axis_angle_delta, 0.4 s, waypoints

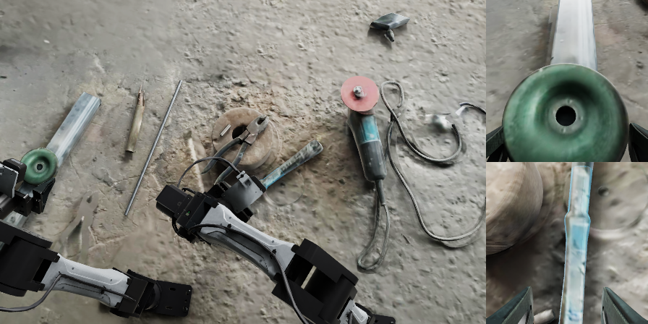R 236 56 62, 49 -29 -82, -62 -78 -9, 50. L 226 540 47, 80 -21 -56, -26 -96 -2, 89. Camera 47 17 1049, 27 4 -96, 15 -99 0

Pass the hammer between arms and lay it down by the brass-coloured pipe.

right position: 1.0 -1.0 -1.1; rotation: -0.51 -0.34 -0.79 5.3; gripper: 4.9
left position: -0.9 -0.4 -0.4; rotation: -0.68 0.70 0.21 2.6; gripper: 8.3
